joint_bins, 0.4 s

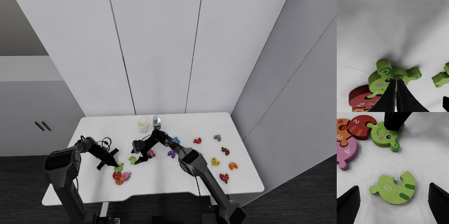R joints 39 151 -125 51 63 -95, 343 160 39, -27 69 -67, 93 36 0, 74. L joints 13 117 -65 -31 65 -9, 303 269 27, -19 -51 -84, 67 -69 27, 0. Camera -81 -15 880, 69 -4 -72, -5 -100 1

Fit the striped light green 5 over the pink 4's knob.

132 137 121 127 127 128 192 128 128 128 128 128 128 0
